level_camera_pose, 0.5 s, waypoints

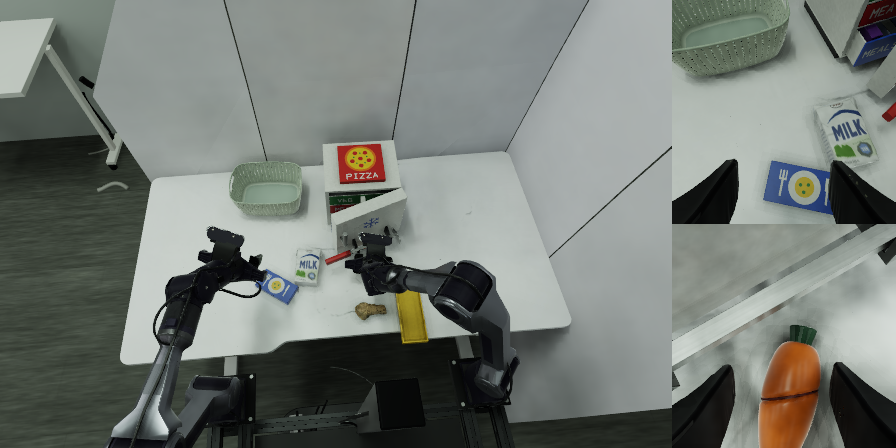R 83 1017 437, 4 83 55, 99 3 -11, 54. L -220 812 363, 22 75 62, 94 0 -34, 51. Camera 1038, -2 88 48, 100 2 0
R521754359504583555599503489054 L445703341522575562594500466051

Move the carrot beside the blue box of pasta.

R522756358505584554599501489014 L445703341522575562594500466050
